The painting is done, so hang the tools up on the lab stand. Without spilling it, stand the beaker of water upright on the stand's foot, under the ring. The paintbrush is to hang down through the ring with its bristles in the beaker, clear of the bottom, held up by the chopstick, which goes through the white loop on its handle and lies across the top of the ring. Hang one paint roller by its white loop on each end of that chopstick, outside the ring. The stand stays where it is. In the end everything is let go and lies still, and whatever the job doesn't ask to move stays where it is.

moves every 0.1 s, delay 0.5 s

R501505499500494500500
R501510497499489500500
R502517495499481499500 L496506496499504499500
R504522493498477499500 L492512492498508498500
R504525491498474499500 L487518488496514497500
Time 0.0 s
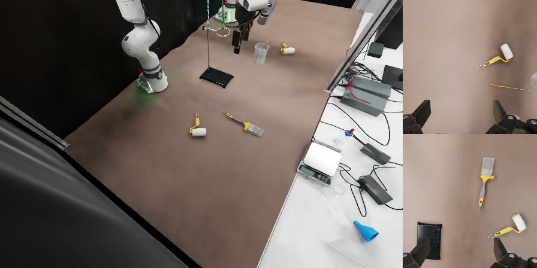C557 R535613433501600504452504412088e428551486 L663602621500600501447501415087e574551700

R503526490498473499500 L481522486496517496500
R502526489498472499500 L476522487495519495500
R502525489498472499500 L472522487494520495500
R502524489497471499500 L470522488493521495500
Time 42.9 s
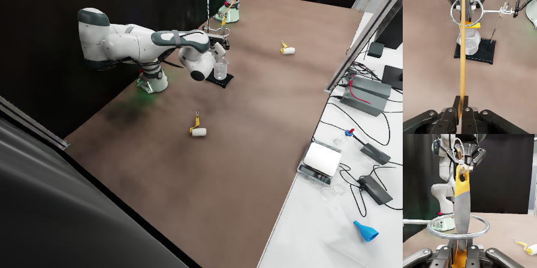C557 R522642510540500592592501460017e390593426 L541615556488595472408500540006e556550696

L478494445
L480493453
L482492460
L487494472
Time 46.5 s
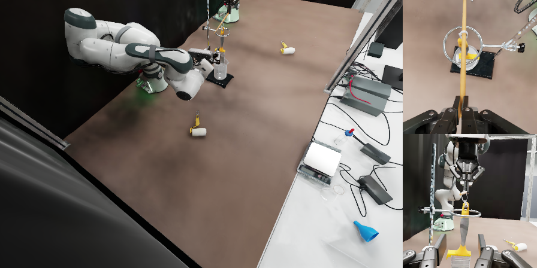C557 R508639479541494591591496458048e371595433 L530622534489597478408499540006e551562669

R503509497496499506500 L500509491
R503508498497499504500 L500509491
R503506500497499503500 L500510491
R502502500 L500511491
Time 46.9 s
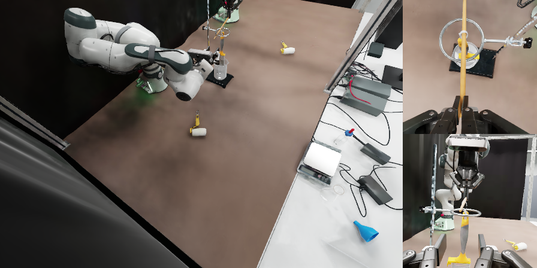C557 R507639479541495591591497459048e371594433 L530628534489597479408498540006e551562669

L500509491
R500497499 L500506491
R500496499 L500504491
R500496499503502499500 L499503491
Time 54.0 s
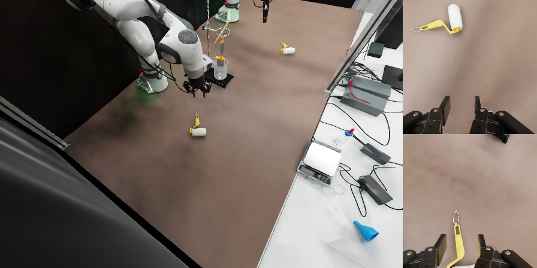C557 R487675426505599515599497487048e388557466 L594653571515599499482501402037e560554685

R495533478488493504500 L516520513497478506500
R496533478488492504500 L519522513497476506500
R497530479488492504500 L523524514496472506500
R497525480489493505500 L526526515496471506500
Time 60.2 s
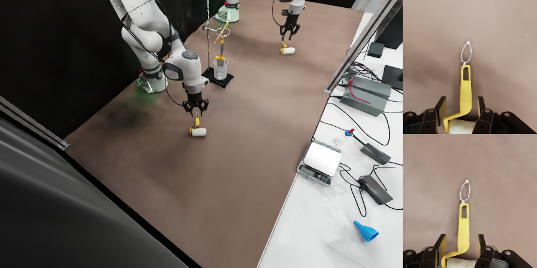C557 R481701415501599488600499506048e416553469 L649701594500599488600500499047e580568667

R507517503501503498500 L506515495
R506515503 L507513495
R506514503 L507512494
R505513503 L508512494
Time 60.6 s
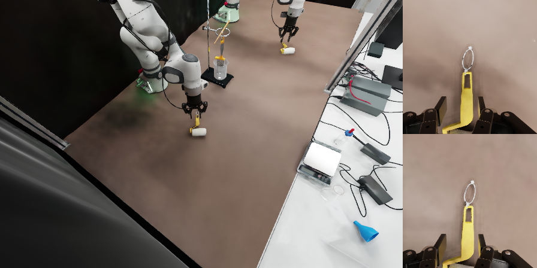C557 R480706415500599487600501507048e415555464 L649706596499599489600501500047e581569666

R505513503 L508512494
R505510503 L508510494
R506508504 L508507493
R506505504 L508504493
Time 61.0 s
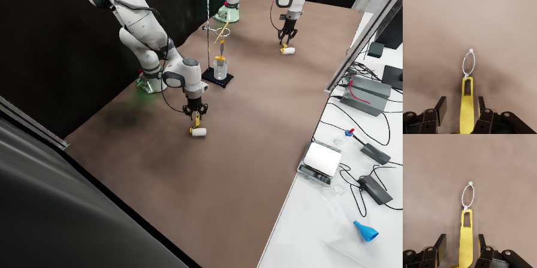C557 R480710415500599488600500506048e414558458 L648710596499599490600501500047e582571664

R505504504 L507503493
R504503503 L507502494
R504503503 L507502494
R504503503 L506503495
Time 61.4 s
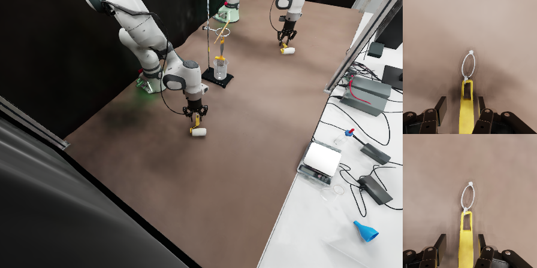C557 R480713415500599489600500506048e414560455 L648713597499599490600501500047e582572663

R504502503 L505503497
R503501501 L502502498
hold
hold
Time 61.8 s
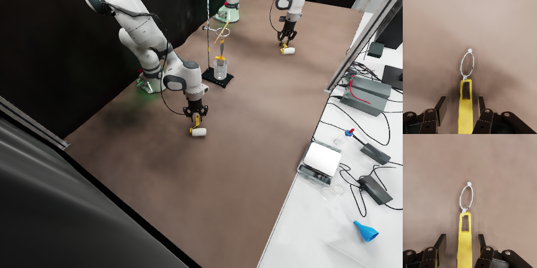C557 R480713415500599488600500505048e414560454 L649713596499599489600501500047e583573663

hold
hold
hold
hold
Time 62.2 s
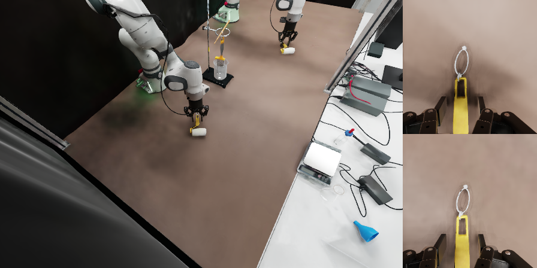C557 R481714416501599488600500504048e415560454 L650714595500599488600500499047e583574662

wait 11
R499500501500499500460 L499499501500500500460
R499500501500499500460 L499499501500500500460
R500500501500500500460 L499499501500500500460
R500500501500500500470 L499499501500500500468
R500500501500500500481 L499499501500500500481
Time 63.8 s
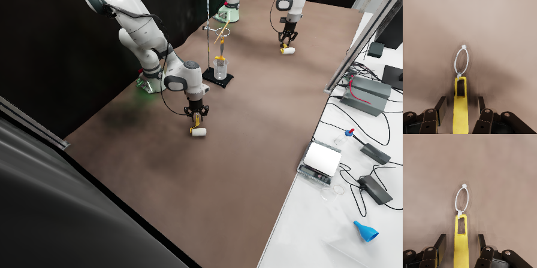C557 R482714416501599488600499504048e415560454 L650714595500599488600500499047e583574662

R500500501500500500482 L499499501500500500482
R500500501500500500483 L499499501500500500482
R500500501500500500483 L499499501500500500483
hold
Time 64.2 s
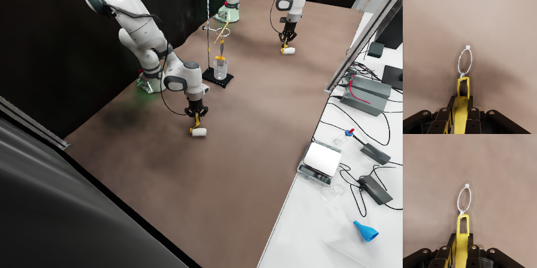C557 R481714415501599488600499504018e415560454 L650714595500599488600500499018e583574662

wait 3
R499483501 L499482501
R500466501 L500465500
R500445505502501501490 L497446500501506500490
R493430506502501504490 L492434501503511500490
R487434512504503507490e467477557 L489447503504515500490
R486439520508505508490e454488536 L489464504505516499490
R492438526513506506490e443498519 L490483506505517499490
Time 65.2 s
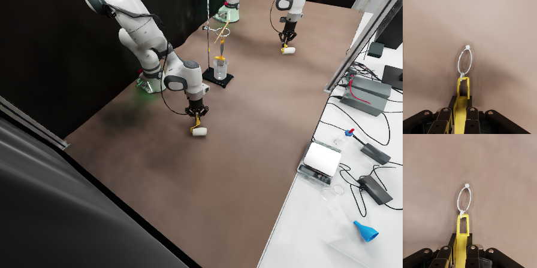C557 R483712416503599490600497504017e414560455 L650712594500599487600500499016e583572663

R499444520512505503490e447502509 L495497507505514498490
R509442523515506499490e444508497 L497501505506514498490
R515445525517507496490 L496500503506516498490
R516449531520508495490 L495497501506518498490
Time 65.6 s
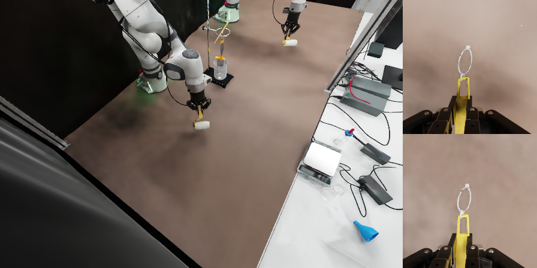C557 R486699418505600492600495502017e409554466 L648695592498599486599500490016e579566669

R514463525516506496490 L497496500504514498490
R514464527517507497490 L497493498504515498490
R514464530520507498490 L496491498505518497490
R514466528518506499490 L496491498505517498490
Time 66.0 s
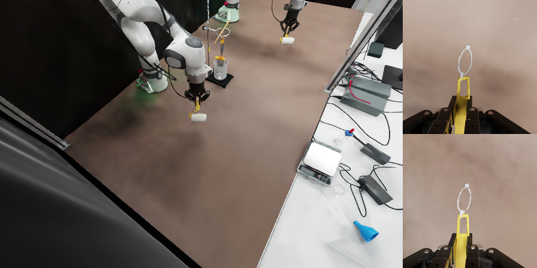C557 R484688423498600498600502498017e401553471 L645692592497599488597500478016e578563672

R517464530521506498490 L494490497505520497490
R518462533524506496490e487514478 L493489496505523497490
R518463534528506495490e487517473 L492489495505526496490
R518464533530506494490 L491488494505528496490
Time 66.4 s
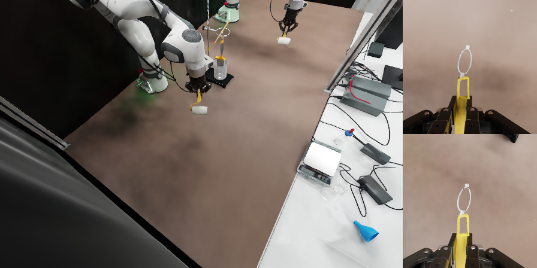C557 R487676430503599515600499490017e389557467 L642692592496600491592500462016e577563672

R517467532531506494490 L492488494505528496490
R516469530532505493490 L492488495505528496490
R516471529532503492490 L492488495505528495490
R516473527531502491490 L493487496505528495490
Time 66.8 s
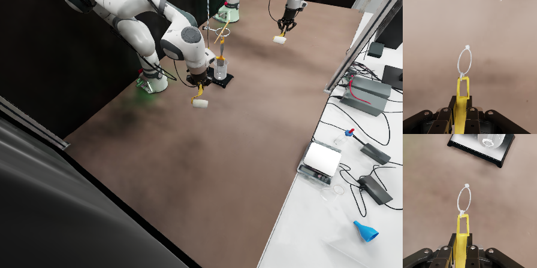C557 R489669436505596528599500485017e387558465 L639690592496600493585499447016e576562673

R515473526531501490490 L492487496505528495490
R515473526531501489490e488534463 L492488496505528495490
R515472525532501489490e487537463 L492488497504528494490
R515471525532501488490 L492488497504528494490
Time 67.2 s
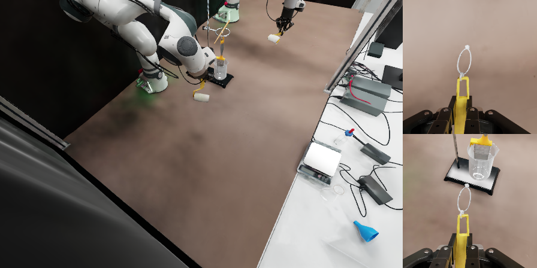C557 R493662444513584553597501476017e383563458 L634687589498600496564499423016e574561675

R515470526532501487490 L491488498503527494490
R516471526532501487490 L490488499503527494490
R517472533531501487490 L490488499502527494490
R519475540530501487490 L491488498502528494490
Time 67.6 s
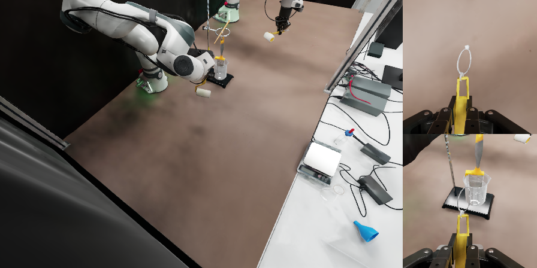C557 R495658450520567572596502471017e381570449 L629684587500600499540498408016e573560676

R520479548528500488490 L492489498501527493490
R521483552526500488490 L494490497500526493490
R519486544520500490490 L497492497500520494490
R517488538517500492490 L496492497500521494490
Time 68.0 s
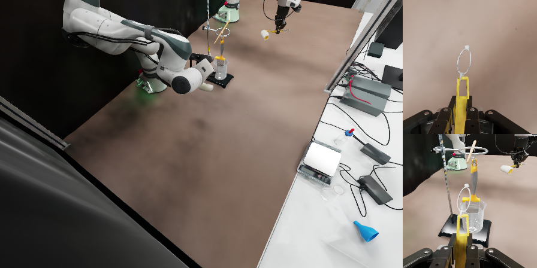C557 R498654456528544585595502468017e377579441 L625681585504600499513499401016e571558678

R516488532515501493490 L495490496500523494490
R513489522511501494490 L493489495499525493490
R510490514509501495490 L492488494499527493490
R508490508507501496490 L491488495499527493490
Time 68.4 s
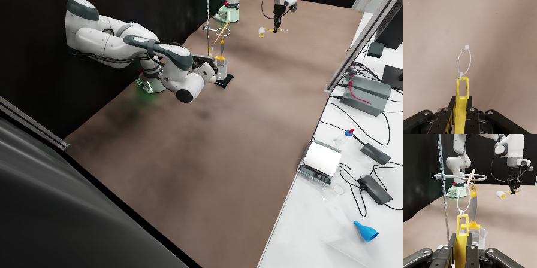C557 R502651468531521593595502468017e375588435 L620678584507600498487499401016e569556681

R507491505506501496490 L491488495498528493490
R507491505505501496490 L492488495498528494490
R507491505505501496490 L492488495498528494490
R506493505504501497490 L491487494498527494490
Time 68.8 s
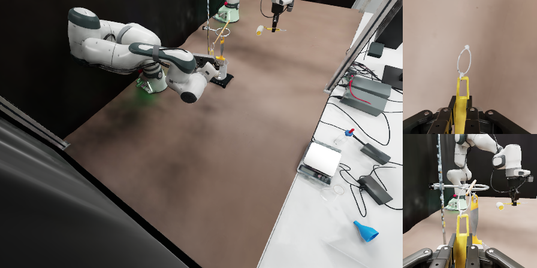C557 R505650476531511595595502469017e376594431 L616676583509599495465498407016e568555683

R504496504503500498490 L491487494497527494490
R502498502 L490487493497527495490
L490488494497527495490
L489488493497527496490
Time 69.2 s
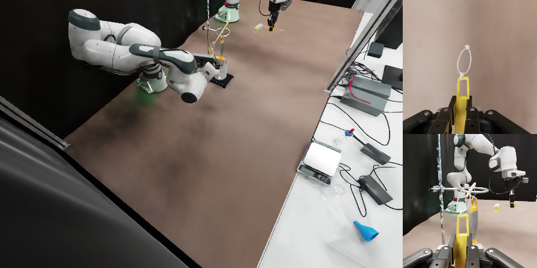C557 R505649477531508595595501469017e376595430 L612674581510599490440498420016e566553687

L488488492496527497490
L487488492496526498490
L487488492496526498490
L487487492496526498490
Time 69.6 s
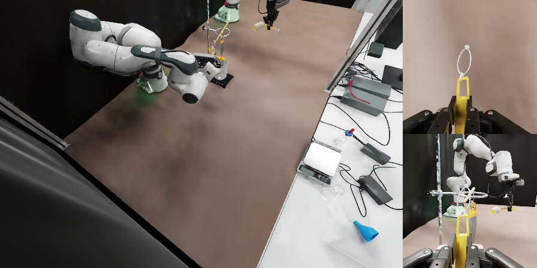C557 R507648478531505595595500469017e377595430 L607671580510598484420499440016e565552690

L487487492495526498490
L485486491494526499490
L483486490493526499490
L478485488490525499490
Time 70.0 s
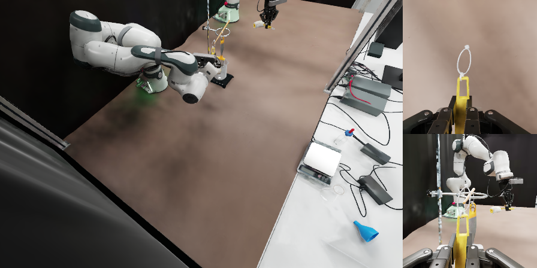C557 R507648478531504595595500469017e377596429 L603668578507597479406499465016e564551693

L474485487488524499490
L469484486486522500490
L466484485484521501490
L462483484482519503490
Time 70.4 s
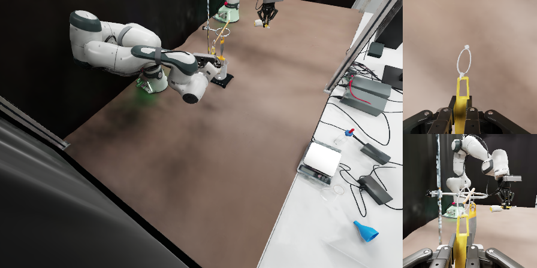C557 R507648478531504595595500469017e377596429 L598665576501596473400499492016e563550696

L461482483480517504490
L459482482479514505490
L458482482478512505490
L458482481478511506490
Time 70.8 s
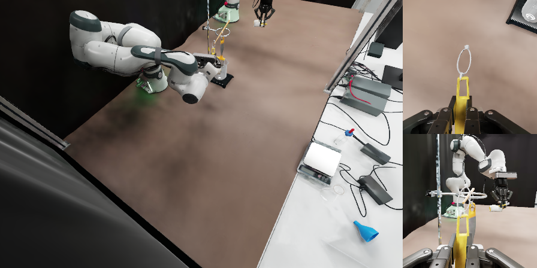C557 R507648478532504595595500468017e377596429 L590661573491592462402498518016e562550699

L458481480478511507490
L473485484485508505490
L472483483485508506490
L469480480483509509490
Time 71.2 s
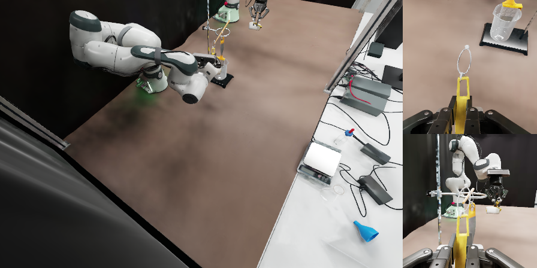C557 R507648478532504595595500468017e377596430 L577657569478581446406497535016e560549701

L462477475479510511490
L459477472478511512490
L472483476485508508490
L475490471487506508490
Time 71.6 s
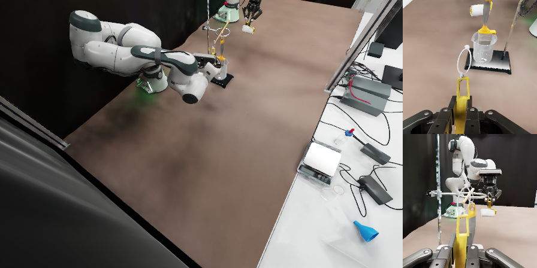C557 R507648478532504595595500468017e377596430 L565655566468569435410500544016e559549701

L474494465486505509490
L476496464487504508490
L479500460489503507490
L483502458491502506490
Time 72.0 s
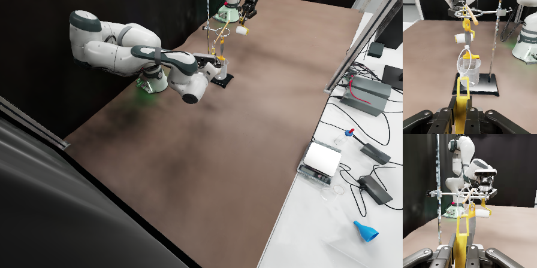C557 R507648478532504595595500468017e377596430 L554650562455552427414499552016e559549701

L485501458492501505490
L487502461493501504490
L489502465494501504490
L492502471495501503490
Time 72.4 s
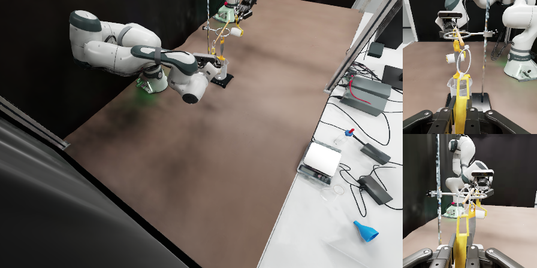C557 R507647478532504595595500468017e377596430 L544646558447535423418500557016e559550697

L494502474496501503490
L494502475496501502490
L494501475496501502490
L493502475496501502490
